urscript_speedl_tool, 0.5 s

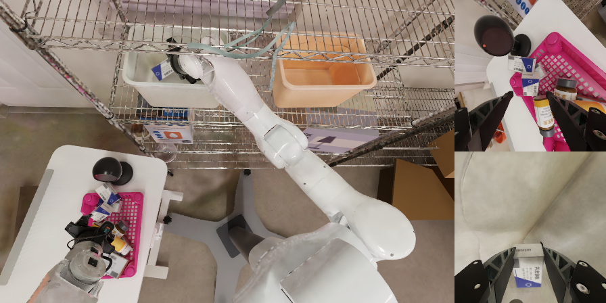R -146 608 504, -46 73 50, 48 68 -55, 43. L -372 749 -35, -30 85 44, 67 51 -54, 65. Camera 876, 8 95 29, 100 -8 0

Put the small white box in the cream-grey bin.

speedl(in_tool([0.006, 0.012, 0.048, -0.08, 0.01, 0.06]), a=5) # right
rq_move(248) # right
speedl(in_tool([0.000, 0.000, 0.000, 0.00, 0.00, 0.00]), a=5) # left
rq_move(63) # left
